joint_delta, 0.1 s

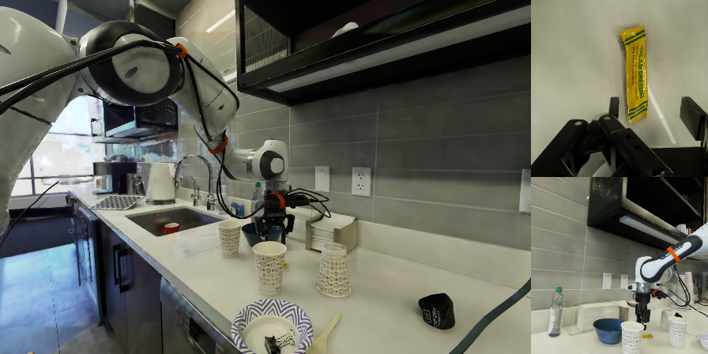R joints -22 30 26 -99 -16 125 -51, 661 3 60, -1 1 -100, -88 47 1, 55. Camera 118 -462 346, 73 68 -8, 68 -73 0

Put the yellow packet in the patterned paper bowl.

R503536495501473532451501
